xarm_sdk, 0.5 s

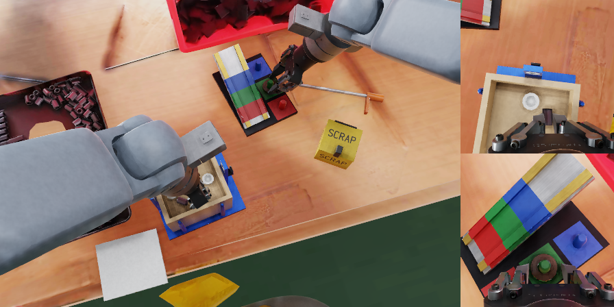R 649 -144 24, 17 39 -91, 92 -40 0, 42. L 418 77 90, 6 -20 -98, -96 -27 0, 12. Camera 210 80 837, 34 -9 -94, -27 -96 0
right.set_servo_cartesian([649.5, -143.5, 24.5, -179.9, -25.0, 66.2])
right.set_gripper_position(349)
left.set_servo_cartesian([417.6, 76.9, 90.5, -179.9, -11.7, -74.5])
left.set_gripper_position(100)

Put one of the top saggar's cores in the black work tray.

right.set_servo_cartesian([637.2, -156.8, 53.0, -179.1, -27.4, 67.5])
left.set_servo_cartesian([422.7, 85.1, 118.5, -179.7, -11.6, -74.3])
left.set_gripper_position(0)
